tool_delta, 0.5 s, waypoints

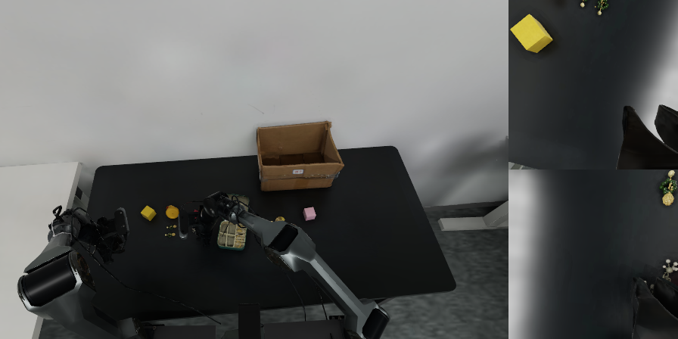R -184 1019 402, -36 93 -8, -19 1 98, 13. L -411 933 329, 20 98 8, 39 -1 -92, 22. Camera 1050, 1 83 55, 100 -1 0

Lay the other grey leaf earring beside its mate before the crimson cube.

R522506504497503491496 L500500500500500500499
